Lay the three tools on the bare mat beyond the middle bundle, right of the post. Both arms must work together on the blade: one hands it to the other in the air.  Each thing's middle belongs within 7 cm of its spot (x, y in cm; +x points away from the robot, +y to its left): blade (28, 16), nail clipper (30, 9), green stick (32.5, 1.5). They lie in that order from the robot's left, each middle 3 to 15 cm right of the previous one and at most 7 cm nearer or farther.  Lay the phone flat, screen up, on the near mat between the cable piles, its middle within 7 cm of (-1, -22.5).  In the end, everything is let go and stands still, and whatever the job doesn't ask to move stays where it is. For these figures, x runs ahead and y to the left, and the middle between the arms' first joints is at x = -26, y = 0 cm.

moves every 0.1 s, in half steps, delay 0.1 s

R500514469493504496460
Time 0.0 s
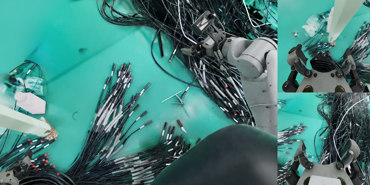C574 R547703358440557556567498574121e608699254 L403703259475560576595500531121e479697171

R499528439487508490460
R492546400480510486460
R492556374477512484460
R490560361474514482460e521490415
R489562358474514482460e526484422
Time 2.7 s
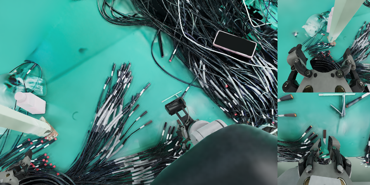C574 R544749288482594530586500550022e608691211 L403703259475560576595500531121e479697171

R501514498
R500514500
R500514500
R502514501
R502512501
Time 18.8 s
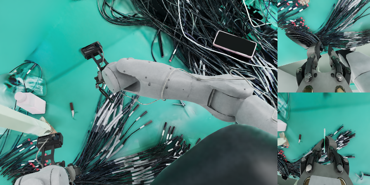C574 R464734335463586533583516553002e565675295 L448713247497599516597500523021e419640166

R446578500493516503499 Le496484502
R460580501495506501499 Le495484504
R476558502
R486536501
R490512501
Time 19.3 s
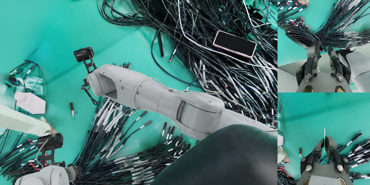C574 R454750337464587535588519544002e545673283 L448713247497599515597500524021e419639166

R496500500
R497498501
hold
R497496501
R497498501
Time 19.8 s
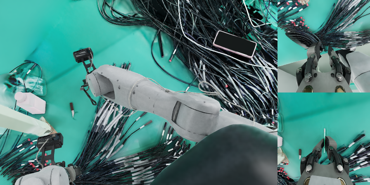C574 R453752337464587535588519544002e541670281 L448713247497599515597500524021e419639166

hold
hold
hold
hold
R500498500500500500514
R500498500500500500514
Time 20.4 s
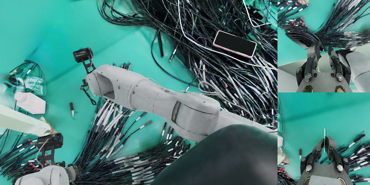C574 R452752337464587535588519544003e541670281 L448713247497599515597500524021e419638166

R502498501500500500510
hold
R507472497
R510444492
R524414491504482500500
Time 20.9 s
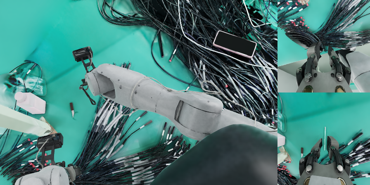C574 R453749336465587534588519543014e543671282 L448713247497599515597500524021e419638166

R540400487505466496500
R557438494509450493500
R561478499511436493500
R571504498510434487500
R569506497508434486500
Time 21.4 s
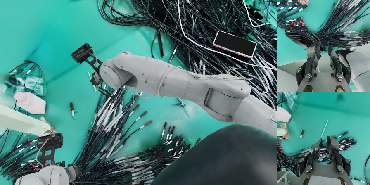C574 R463733332456587521563513577014e565675296 L448713247497599515597500524021e419638166

R565500497509432489500e556492524
R564500499509434489500e549492520
R563502496506436490500
R564502494506434490500
R565502497509434489500
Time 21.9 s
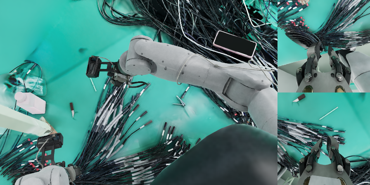C574 R478733328458591498504504600014e578671303 L448713247497599515597500524021e419638166

R563502496509434489500
R562500493506434490500
R564500494505434491500
R568502496503434495500
R568502496502434497500
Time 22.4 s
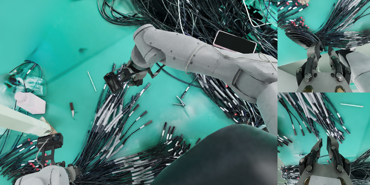C574 R492733325471594482449501586014e583666307 L448713247497599515597500524021e419638166

R576502501505434496500
R600500508506420494500e453288540
R628500511502408492500e451316520
R648498509499398490500e461354507
R665496505498390487500e463378499
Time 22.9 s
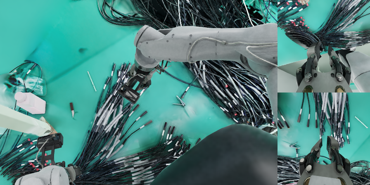C574 R500735320478593471414496550014e579639316 L448713247497599515597500524021e419638166

R675494500495382485500e466396494
R678492490494378483500e470410491
R674492485492380481500e476428490
R652510488494394483500e479458492
R603532492497420489500
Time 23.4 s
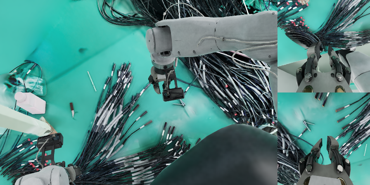C574 R527735319509593464404499473014e574624315 L448713247497599515597500524021e419638166

R560552485497442498500
R546564486497456498500
R532552489497472498500
R519536492498484499500
R508518498500492500500
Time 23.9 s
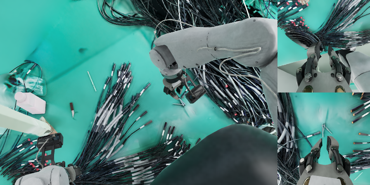C574 R540746317525592470424500435014e570626314 L448713247497599515597500524021e419638166

R505508496
hold
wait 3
R505518499500504500500
R508532498500508500500
R507534500
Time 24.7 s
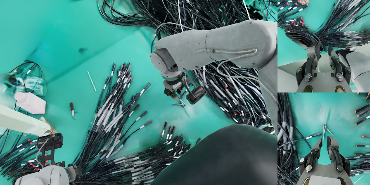C574 R541750317525592470425500434014e569629314 L448713247497599515597500524021e419638166

R503528499
R498516499500500500486
R498504499500500500486
R497500501500500500494
hold
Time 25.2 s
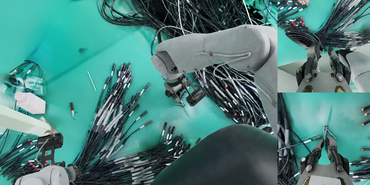C574 R542755317526592470423500436004e568633314 L448713247497599515597500524021e419638166

hold
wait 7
R500470500
R500440500
R480406502502518501497
R464388502503534499497
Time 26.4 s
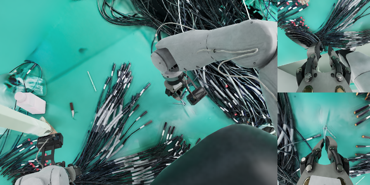C574 R541747316525592469422500438004e570628314 L448713247497599515597500524021e419638166

R439424501505550503497
R424470499505564503497
R424494494504568500497
R423500496504568500497
R422500493504568500497
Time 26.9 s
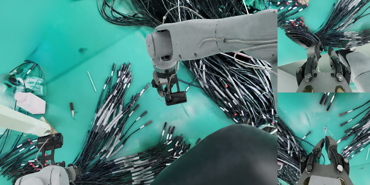C574 R524734315507593464401502486004e575622315 L448713247497599515597500524021e419638166

R422500493504568500497
R423500492503566502497
R425500490503566502497e483500497
R426500488502568501497e467486492
R426500495504570498497
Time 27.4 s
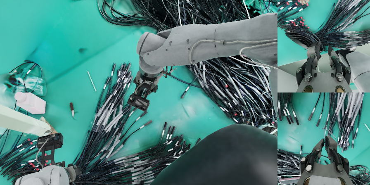C574 R504734314484594470412500548004e576629316 L448713247497599515597500524021e419638166

R424500494503568499497
R426500491502564501497
R427500486499564502497
R427500486498566503497e478532494
R424500487500566504497e475542492
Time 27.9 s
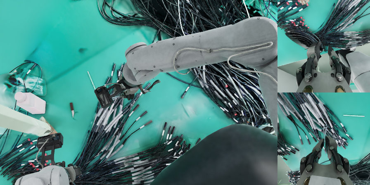C574 R484734314468594488460498592004e567629313 L448713247497599515597500524021e419638166

R423502484497566505497
R422502482497564505497
R421502483497564505497
R421506483497564505497
R422510486498562503497
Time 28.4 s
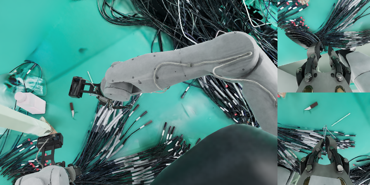C574 R464734313463592510523498597004e557639308 L448713247497599515597500524021e419638166

R429540490498544503497e433570441
R434566493498530503497e435580426
R457586498497518501497
R465584500498506499497
R479562504
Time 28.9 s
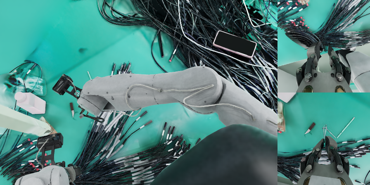C574 R448747313466592520552501586004e541654293 L448713247497599515597500524021e419638166

R490540501
R496518500
R501508498
hold
hold
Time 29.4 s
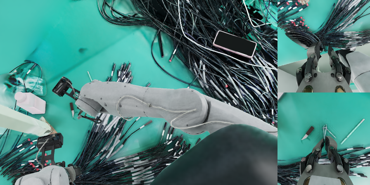C574 R446754314466592520553501585004e535660282 L448713247497599515597500524021e419638166

hold
R500500500502500501515
R500498500502500501515
R502498501500500500512
R500496504
R504470500
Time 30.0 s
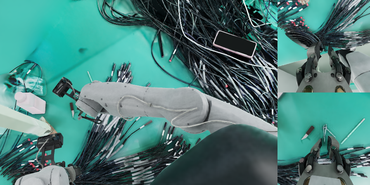C574 R446754313466592521553500585017e536659284 L448713247497599515597500524021e419638166

R509442496
R528408500
R546388504
R581404525500496500540
R606434540498496499540e618466582
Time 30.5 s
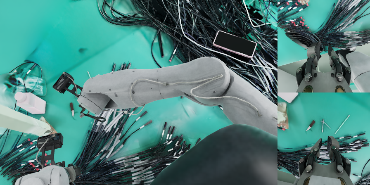C574 R454736313467592520552500585024e548648300 L448713247497599515597500524022e419638166

R630466552499498497540e631486569
R629482549498500499540
R632490551497500498533
R631488553498498499518
R635488555499498497505
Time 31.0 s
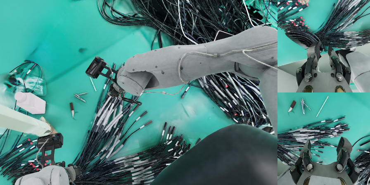C574 R484729324467593518549500587091e578642314 L448713247497599515597500524022e419638166

R634490552e627492501
R632488551499500497500e627498490
R633490547
R632490548498500499500
R634490549499500497500
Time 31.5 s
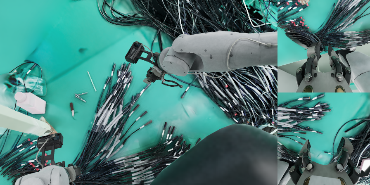C574 R516726336469594516546500589093e608639314 L448713247497599515597500524022e419638166

R632488551499500497500
R632488548
R632488551499502497500e587502447
R634490549499500497500e576504447
R632490551498502499500
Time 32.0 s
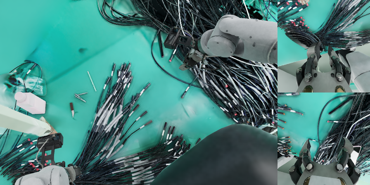C574 R545724347471594514543500590093e629636304 L448713247497599515597500524022e419638166

R634492549499502497500
R631488553499502497500
R631486550499502497500
R628502551
R624518551501500498500
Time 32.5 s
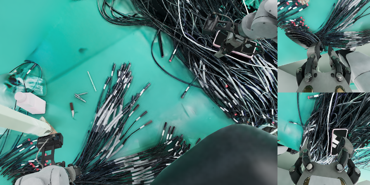C574 R581722361472595512540500592093e642635294 L448713247497599515597500524022e419638166

R599542538
R574558528
R541550513
R523534504
R504516500
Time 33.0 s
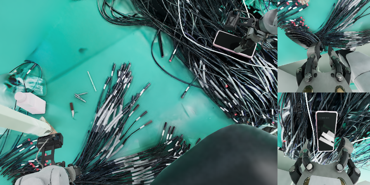C574 R600731369473596512540500591093e641636294 L448713247497599515597500524022e419638166

R501508498
hold
hold
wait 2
R498504499497502501500
R499510502496502502500
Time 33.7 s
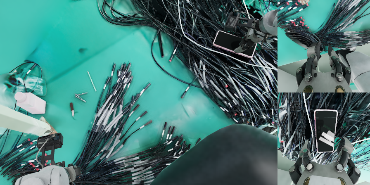C574 R601733369473596512541500591093e640636295 L448713247497599515597500524022e419638166

R501510503496502502500
R502512504493502503500
R501512505493502503500
R501510505
R499510502496502502500
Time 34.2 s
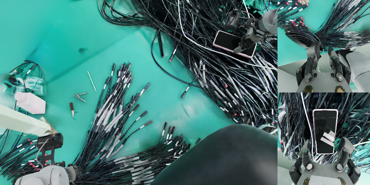C574 R601736370471595508542505591093e638637298 L448713247497599515597500524022e419638166

R499512502
R502512501
R500512500
R500514500
R501512498497502501500
